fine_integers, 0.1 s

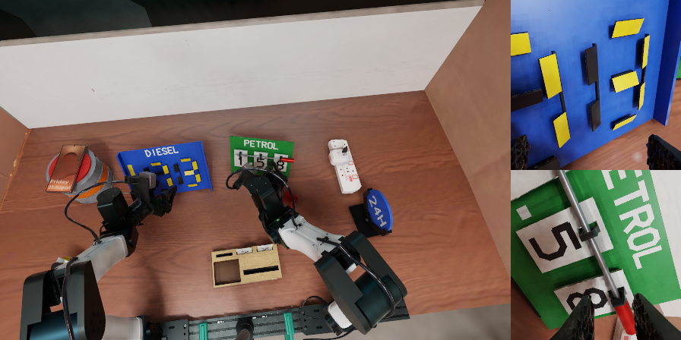R 421 -121 131, 91 -14 -38, 30 -40 86, 26. L 410 212 98, 76 -48 -44, -44 -88 21, 70. Camera 49 -50 878, 45 -3 -89, -10 -99 -2
42081,-12103,13133,18601,10854,11166,2583,41036,21224,9765,23325,-3937,13584,6966

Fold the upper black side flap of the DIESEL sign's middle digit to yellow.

42070,-10869,12858,19690,9954,11884,2573,41594,24021,11731,23393,-3576,13938,7026
